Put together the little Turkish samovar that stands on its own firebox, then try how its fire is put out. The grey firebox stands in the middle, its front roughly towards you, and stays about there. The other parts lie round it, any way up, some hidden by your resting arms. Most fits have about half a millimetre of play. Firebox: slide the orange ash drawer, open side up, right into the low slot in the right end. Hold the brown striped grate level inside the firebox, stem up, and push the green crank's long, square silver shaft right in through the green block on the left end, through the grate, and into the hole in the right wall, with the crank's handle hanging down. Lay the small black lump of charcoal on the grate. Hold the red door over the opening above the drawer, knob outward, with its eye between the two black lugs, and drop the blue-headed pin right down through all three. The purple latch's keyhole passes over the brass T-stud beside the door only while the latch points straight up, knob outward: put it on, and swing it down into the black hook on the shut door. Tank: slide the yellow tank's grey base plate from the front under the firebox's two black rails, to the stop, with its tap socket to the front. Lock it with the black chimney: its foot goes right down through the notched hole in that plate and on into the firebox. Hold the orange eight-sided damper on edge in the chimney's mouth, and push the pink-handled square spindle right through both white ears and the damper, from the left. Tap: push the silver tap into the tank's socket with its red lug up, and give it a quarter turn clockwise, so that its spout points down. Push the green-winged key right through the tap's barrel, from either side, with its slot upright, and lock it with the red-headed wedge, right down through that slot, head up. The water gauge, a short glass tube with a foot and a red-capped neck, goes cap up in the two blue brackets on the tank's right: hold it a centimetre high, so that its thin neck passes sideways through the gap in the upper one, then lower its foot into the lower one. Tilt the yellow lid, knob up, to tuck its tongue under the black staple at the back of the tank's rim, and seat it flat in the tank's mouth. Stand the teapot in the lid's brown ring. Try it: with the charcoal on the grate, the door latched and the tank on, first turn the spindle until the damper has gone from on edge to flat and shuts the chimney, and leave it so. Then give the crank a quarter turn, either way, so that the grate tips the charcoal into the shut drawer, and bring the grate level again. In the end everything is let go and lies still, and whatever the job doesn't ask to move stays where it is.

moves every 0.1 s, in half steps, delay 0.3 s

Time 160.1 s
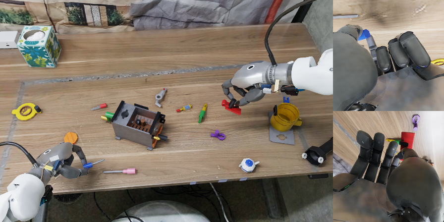C557 R552672368452584474453500588012e616618268 L440698329531595493455521587012e379625221

R485518491493506522491 L485454549494518498492
R485520489491506519491 L475454551496518500492
R479518489488510525491 L475452543488524497492e495492554
R483520489491508521491 L471454546494518498492e499504544
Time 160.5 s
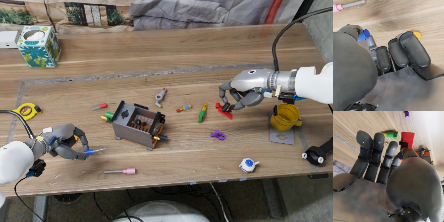C557 R548675366437572472458498591012e614623266 L441689337533592481470529591012e375621232

R485522487491508519491 L465454546496516498492
R479516489491510523491 L460456538490522497492
R481518489489510521491 L453454541492520499492
R483520489489512519491 L445458539496518502492e505504550
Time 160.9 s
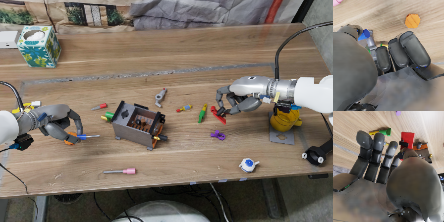C557 R544678365424559472464498593012e612628264 L437680344532589468487537592012e374619242

R481518491489512521491 L440464530496522504492e507508549
R479520487489512521491 L436462532498522502492
R481520489489514521491 L428468528500520504492
R481522487487514519491 L425478517500518504492
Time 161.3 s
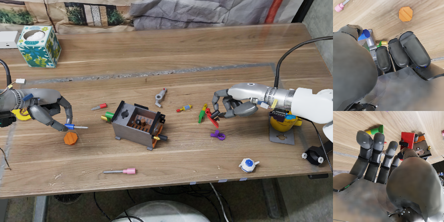C557 R540681363414545474471500596012e610632261 L427672349525588459502542591012e374618252

R481520487487514519491 L425482513500518506492
R487512491493508512491 L455488509500510504492
R481514491491510515491 L485494509
R473516490485518523491 Le494484500
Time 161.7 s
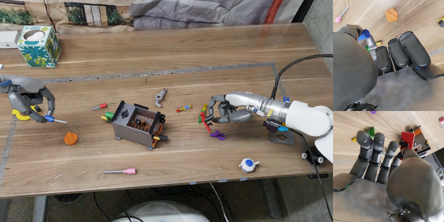C557 R536685362407531480481505598012e608636257 L413667352515588455514544589012e375617260

R467526484480522527491 Le492482498
R465526480480522525491 L496500500
R465522482478522525491
R465520484479524523491
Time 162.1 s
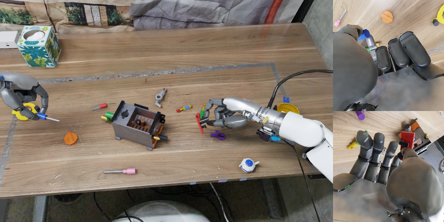C557 R532688360402516489490512599012e605640252 L411666353515588455514543589012e375615262

R467520486477524521491
R467516486477524521491
R467514488477524521491
R467514488477524519491
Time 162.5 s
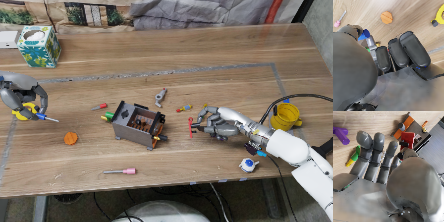C557 R527692359400502502503524597012e601644245 L411666353514588455514543589012e374614262

R467512490475524516491
R468508492475524516491
R468504494475524514491
R470504496473524512491
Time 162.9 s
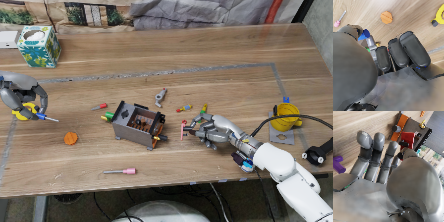C557 R521695357403491521515542590012e597648238 L411666353514588455514543589012e374614262

R470498498471524512491 Le496490498
R472494502471524512491 Le496490498
R474490506486514507491
R477490509496504502491e491506509
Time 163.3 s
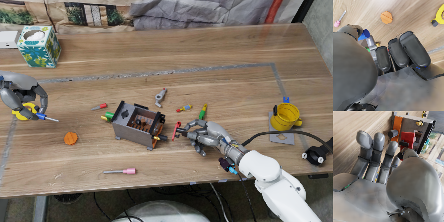C557 R515698357410488542526563573012e591651233 L411666353515588455514543589012e374614262

R483492509e499502514
R484496507
R486496505500502500491
R486498507
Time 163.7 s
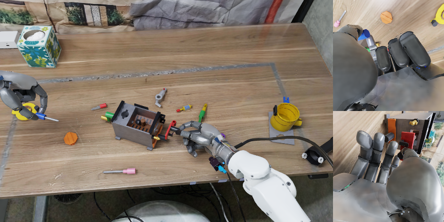C557 R510697358413489549529569566012e587654233 L411666353514588455514543589012e374613262

R486496505
R492496503
hold
hold
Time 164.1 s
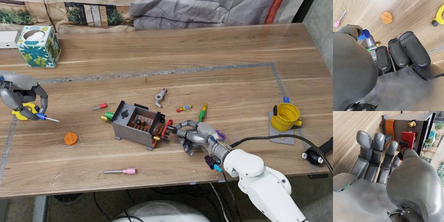C557 R508697359414489549529569566012e586654234 L411666353514588455514543589012e374613262

hold
R500498502498498500491
R498496502496496498491
R498496504496496496491
R498494504
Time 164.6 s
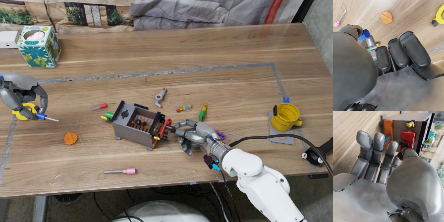C557 R507697359413490549529570566012e586655235 L411666353514588455514543589012e374613262

R494494504
R490498503
R488498503
R488500505
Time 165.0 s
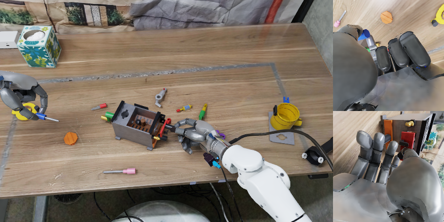C557 R507697360413492548529570565012e586655237 L411666353514588455514543589012e374613262

R486500505
R486500505
R488500503
R494500502
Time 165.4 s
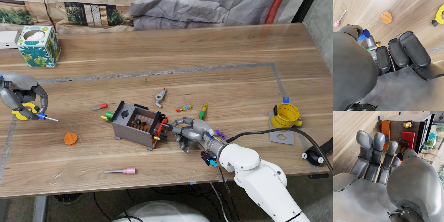C557 R505696360412492548529570565012e586655238 L411666353514588455514543589012e374613262

hold
hold
hold
L508496527506504504492
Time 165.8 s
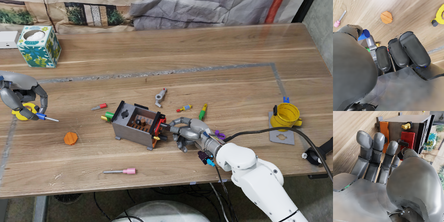C557 R503697361412492548529570565012e585656239 L411666353514588455514543589012e375613264

L519492555511508509492
L530488570513512511492
L521490547508508506492
L523490546508508506492e511488541
L525492556509508513492e515486547
L536488566513512515492
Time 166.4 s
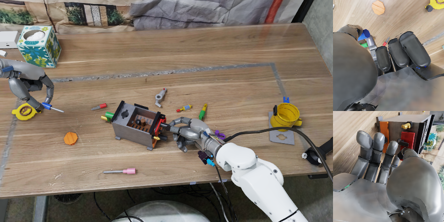C557 R503697361412492548529570565012e585656239 L415664364506592461517538591012e377614271

L527492544508508506492
L530492540508508506492
L533492550511510513492
L550486559513514513492e525484550
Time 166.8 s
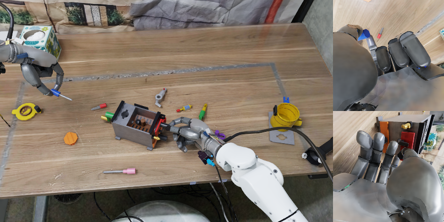C557 R503697361412492548529570565012e585656239 L420662374496594467521533592012e381613280

L534490540510508507492e514482531
L532494536509508511492
L539496543511510515492
L561488552513514513492
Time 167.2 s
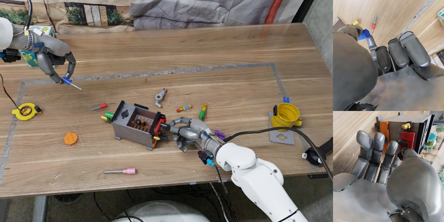C557 R503697361412492548529570565012e585656239 L427660383488596476524527593012e386612288

L538492532509508509492
L540494529509510511492
L548494535513512515492
L568490538515516513492
